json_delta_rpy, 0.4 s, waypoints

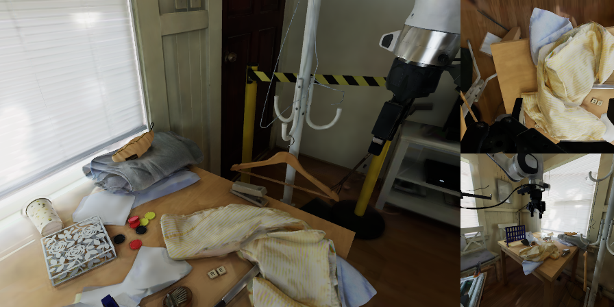R 434 188 377, 6 8 -100, -26 96 6, 88. Camera 202 707 651, 70 -48 -52, -56 -83 2

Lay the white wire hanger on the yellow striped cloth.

{"arm": {"position": {"x": 25.7, "y": -18.3, "z": -0.2}, "rotation": {"roll": -10.3, "pitch": -8.2, "yaw": 3.5}, "grip": 0.94}}
